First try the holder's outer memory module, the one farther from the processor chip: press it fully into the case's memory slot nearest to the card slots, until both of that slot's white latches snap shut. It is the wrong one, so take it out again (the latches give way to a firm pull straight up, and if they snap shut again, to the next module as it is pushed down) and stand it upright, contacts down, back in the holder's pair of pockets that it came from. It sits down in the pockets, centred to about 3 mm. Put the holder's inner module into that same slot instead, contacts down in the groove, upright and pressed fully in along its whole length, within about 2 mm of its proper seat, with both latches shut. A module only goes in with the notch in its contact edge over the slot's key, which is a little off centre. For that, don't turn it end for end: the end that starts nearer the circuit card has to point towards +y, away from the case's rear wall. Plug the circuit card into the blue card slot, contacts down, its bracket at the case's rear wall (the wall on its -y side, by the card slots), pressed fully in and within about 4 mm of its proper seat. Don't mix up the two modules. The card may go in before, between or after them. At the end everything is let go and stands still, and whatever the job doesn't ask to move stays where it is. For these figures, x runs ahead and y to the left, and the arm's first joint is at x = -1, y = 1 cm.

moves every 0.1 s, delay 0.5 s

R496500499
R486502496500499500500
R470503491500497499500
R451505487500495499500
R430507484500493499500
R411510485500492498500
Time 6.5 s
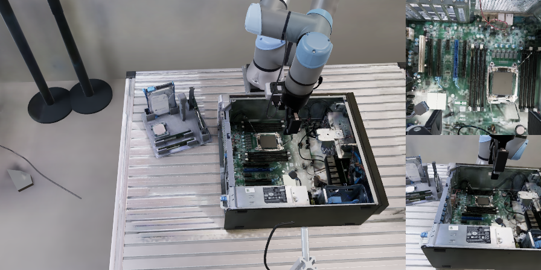C556 R561737417496600502493497600087

R393513488500490498500
R379515495499489498500
R369518504499488498500
R397514507499491499500
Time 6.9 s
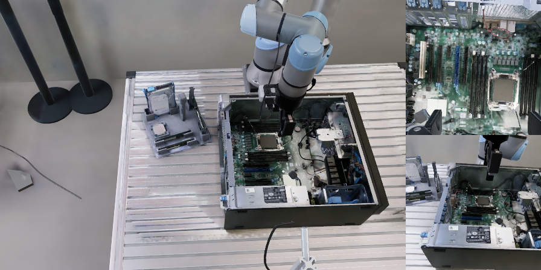C556 R554738415497600503491497600087

R395515515499491499500
R395516523499491499500
R391518531499491499500
R391519537498491499500
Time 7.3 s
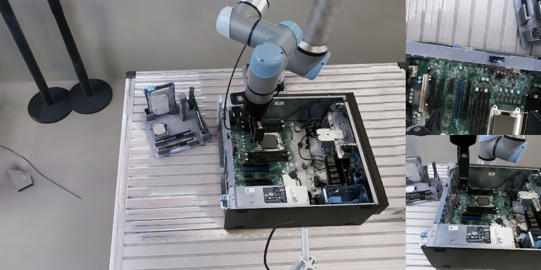C556 R528741412498600502482497598087

R400518540498491499500
R416515538498493499500
R438511531499494500500
R460507521499496500500
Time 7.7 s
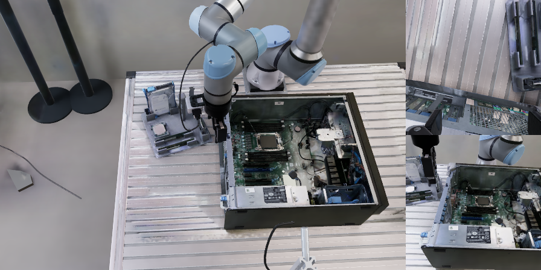C556 R502745416499600502475498597087

R476504513
R487502506
R493500503
R496500501
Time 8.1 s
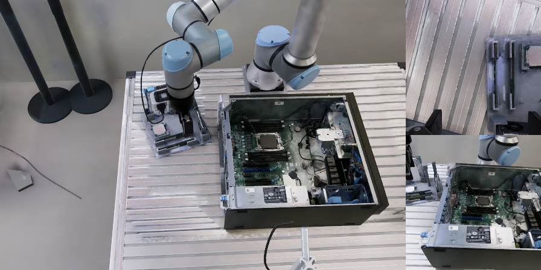C556 R480749425500600500468500595087

R498499500
hold
hold
hold
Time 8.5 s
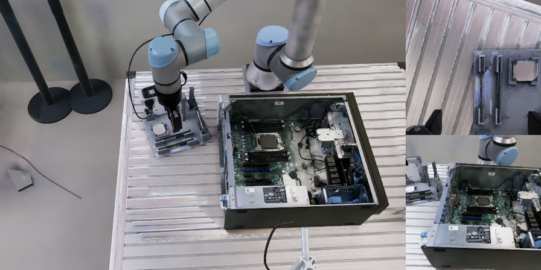C556 R474751428500600500466500594087

hold
hold
R499516499
R498550499
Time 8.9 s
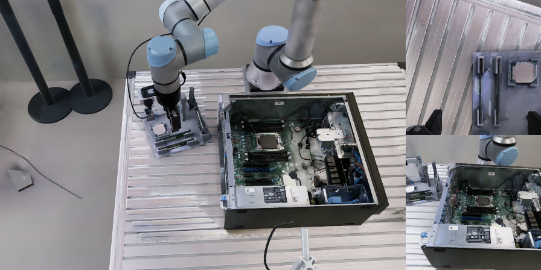C556 R473750428500600500466500594087

R500583501
R504591502
R505573503
R505549503
R504528503
R503514502
R502507502
R501504501
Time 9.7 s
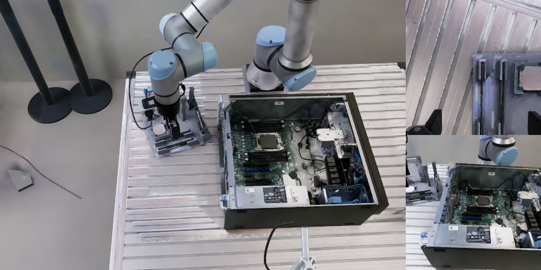C556 R473768427500600500466500594087

R501502501
hold
hold
hold
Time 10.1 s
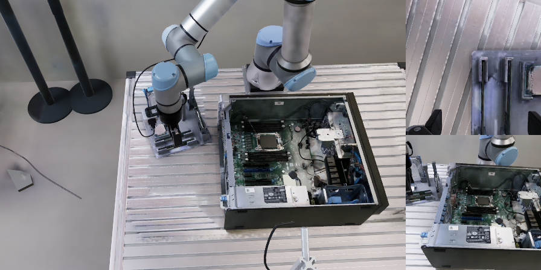C556 R474774428500600500466500594087

hold
R500504500500499500460
R500509500500499500460
R500515500500499500460
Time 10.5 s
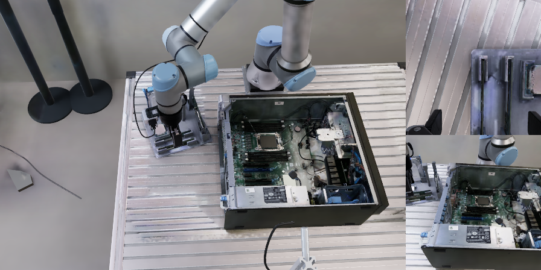C556 R474775428500600500466500594087

R500520500
R500522500500500500460
R500523500500500500461
R499524500500500500476
R499523500500500500479
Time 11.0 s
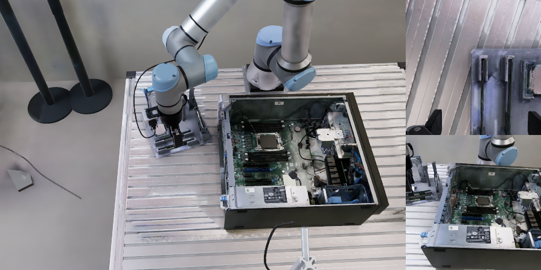C556 R474776428500600500465500594080

R499521500500500500482
R500519500500500500492
R500515500
R500512500
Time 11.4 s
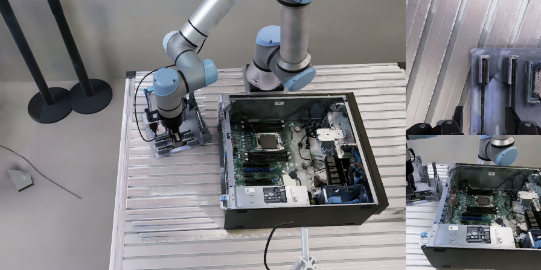C556 R474781428500600500465500594045

R500508500
R500506500
R500504500500500500486
R500502500500500500486
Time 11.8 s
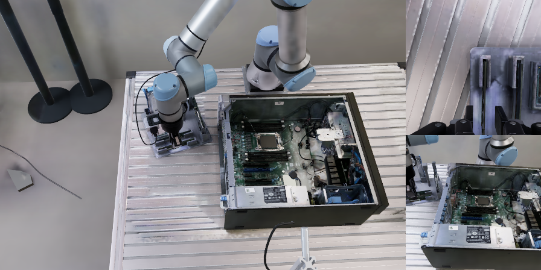C556 R474786428500600500465500594026

R499501500500500500486
hold
R499500500500500500491
R499500499
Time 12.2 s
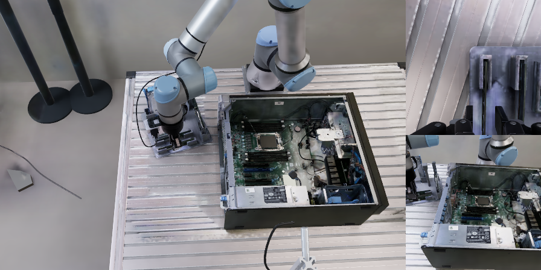C556 R474788428500600500465500594026

hold
hold
hold
hold
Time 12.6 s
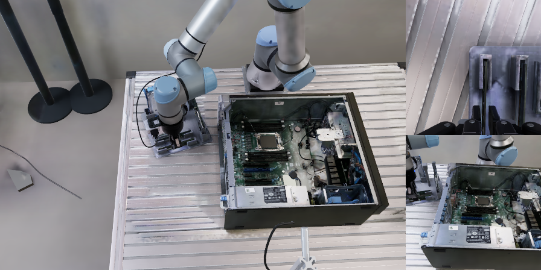C556 R474789428500600500465500594012

hold
hold
R501500500500500500488
R501500500500500500488
R501500501500500500488
hold
R501500501500500500493
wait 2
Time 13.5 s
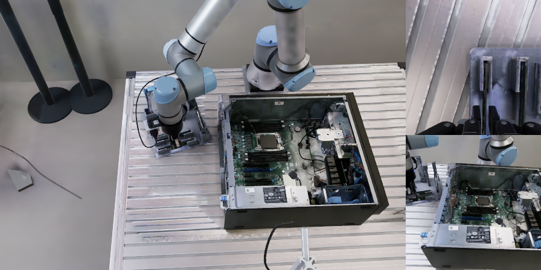C556 R474789428500600500465500594012

hold
hold
hold
hold
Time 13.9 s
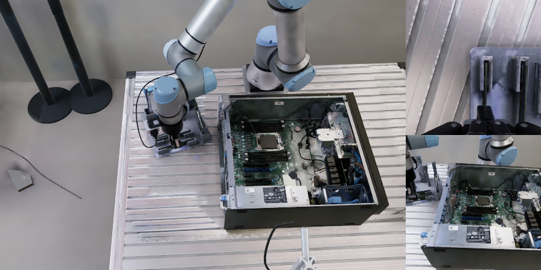C556 R474789428500600500465500594002

hold
R499498500
R499496499
R499493499
R499491499
R498488498
R498486498
R498482498
R498480498
R499473498
R499466499
R502454498
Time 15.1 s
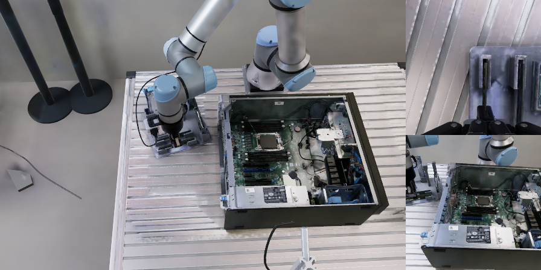C556 R474786428500600500465500594002

R505444498
R517435496
R529429494
R541427491
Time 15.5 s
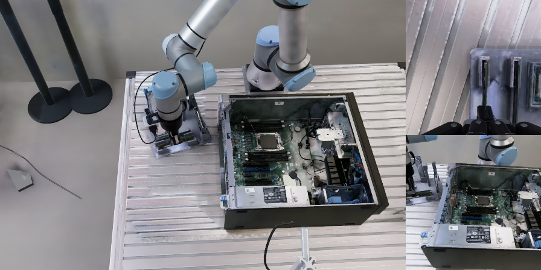C556 R474781428500600500465500594002

R550426490
R541444491
R545444491
R547444491
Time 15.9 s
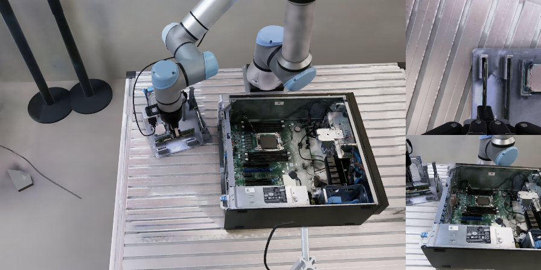C556 R476768428500600500465500594002

R538456492
R527468494
R516481496
R508490498
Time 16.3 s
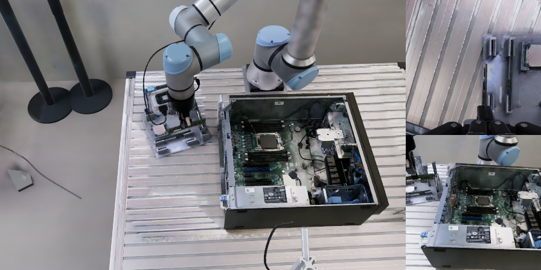C556 R486752426500600500465500594002

R504495499
R502497499
hold
hold
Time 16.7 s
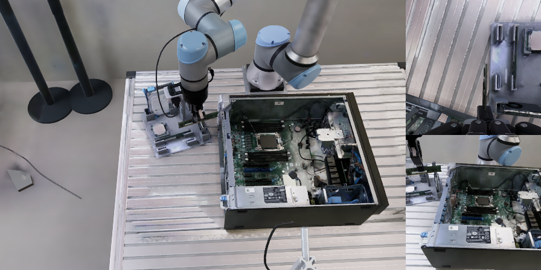C556 R495742424500600500465500594002

R498501500
R498502500
R498502500
R498502500
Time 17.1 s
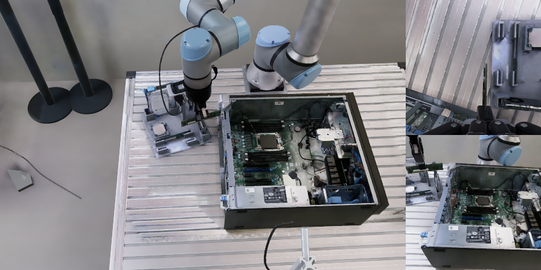C556 R496741424500600500465500594002

hold
hold
hold
hold
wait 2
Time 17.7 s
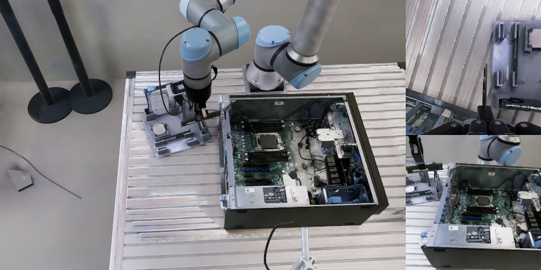C556 R496741424500600500465500594002

R505500499
R516500493500503500497
R532500486500505500497
R551500478500508500497
R570500473500511500497
R586500471500513500497
R599501472500515501497
R606501476500516501497
